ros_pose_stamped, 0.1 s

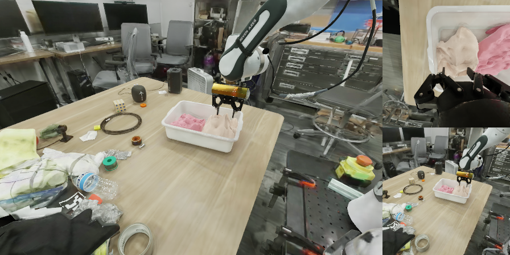R 515 -274 117, 0 -1 -100, 99 14 0, 70. Camera 334 428 545, 37 -72 -58, -88 -47 2
pose: {position: {x: 0.5154, y: -0.2738, z: 0.1173}, orientation: {x: 0.654, y: 0.757, z: -0.003, w: 0.002}}
gripper: {position: 0.0700}

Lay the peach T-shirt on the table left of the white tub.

pose: {position: {x: 0.5161, y: -0.2707, z: 0.1160}, orientation: {x: 0.651, y: 0.759, z: 0.001, w: 0.000}}
gripper: {position: 0.0705}
